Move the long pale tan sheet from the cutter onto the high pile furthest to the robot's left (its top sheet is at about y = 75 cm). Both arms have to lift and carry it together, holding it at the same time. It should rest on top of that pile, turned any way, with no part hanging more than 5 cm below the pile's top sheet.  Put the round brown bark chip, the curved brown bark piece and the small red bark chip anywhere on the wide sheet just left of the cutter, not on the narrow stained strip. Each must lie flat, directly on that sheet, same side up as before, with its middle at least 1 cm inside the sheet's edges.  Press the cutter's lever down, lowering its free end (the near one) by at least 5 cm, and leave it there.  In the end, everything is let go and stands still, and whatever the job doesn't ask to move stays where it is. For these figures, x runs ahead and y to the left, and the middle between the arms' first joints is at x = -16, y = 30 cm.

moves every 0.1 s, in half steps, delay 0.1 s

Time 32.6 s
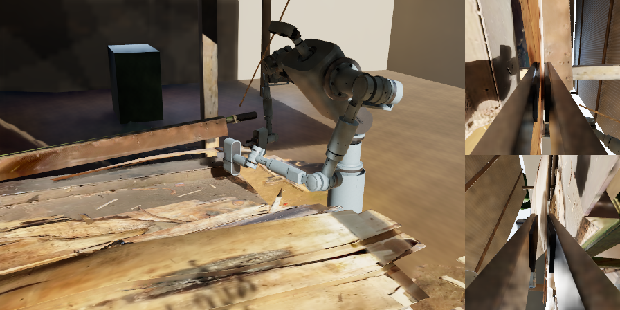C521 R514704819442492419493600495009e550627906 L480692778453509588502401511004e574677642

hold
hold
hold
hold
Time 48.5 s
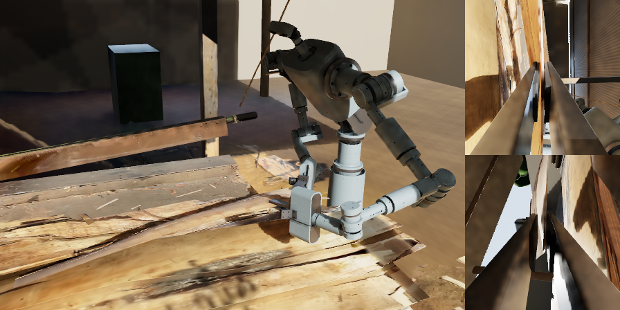C521 R555682632457493410494600496009e578678790 L528671585438509578500401512004e650643564

R501506479504500495493 L499514478504500495497
R501506479 L499514480504500495497
R502504484501500496493e490496481 L499512480
R502506484502498494493 L500510483504500495497
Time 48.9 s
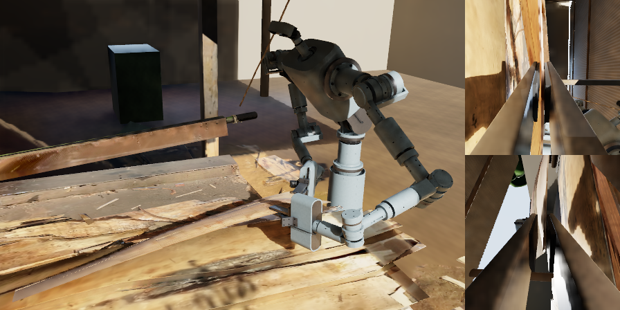C521 R555684628457497410497600498009e576677785 L528675580438509578497401510004e647643563

R501504485 L499508485504500495497
R500502487501500496493 L499508485
R500502487 L498508487504500495497
R501502492 L499506491
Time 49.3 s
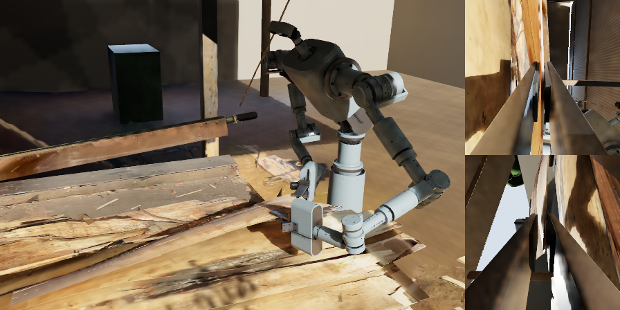C521 R555685625458499409499600499009e574676783 L527676578438509578496400508004e645644562

R500502494501500498493 L498506493
R500504494501500496493 L498508495504498495497
R499502496 L498508495505498493497
R499502496499500496493 L499508496504500495497
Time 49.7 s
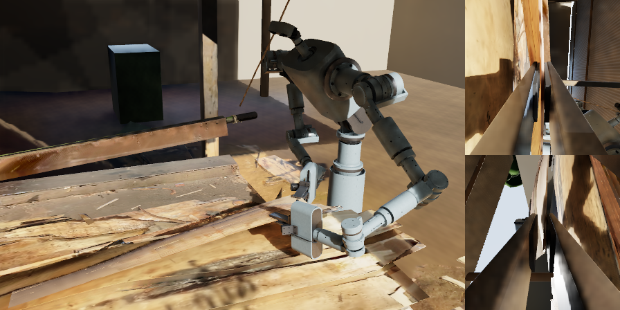C521 R555686624458500409500600500009e570676781 L527678577438510578494400508004e644643561

R499504496 L499506497504500495497
R501502498501500496493 L498506495504500495497
R501502498 L499506496504500495497
R499502497 L499504497504500495497
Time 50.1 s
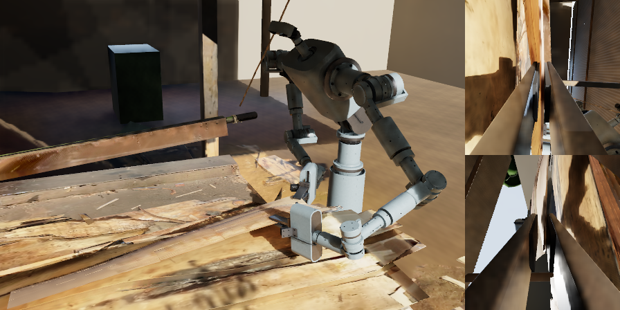C521 R555686623457502410501600502009e569676780 L527679576439510578494401508004e643644561

L499504497505498493497
R499500497499500496493 L499504497505498493497
R501502498 L501504498504500495497
R501502498 L499504497506500496497
